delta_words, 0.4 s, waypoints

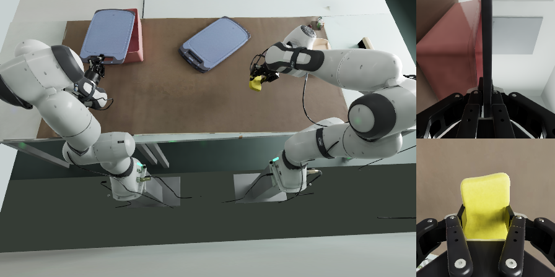R 249 939 675, -37 93 4, 92 37 -11, 51. L -538 930 808, 21 2 98, 0 -100 2, 8. Camera 1041, 1 93 36, 100 -1 0

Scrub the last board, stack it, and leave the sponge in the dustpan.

R right 0 tipaway 0 close 40 L right 35 up 122 away 17 tipnear 7 cw 16 tipleft 1 close 8
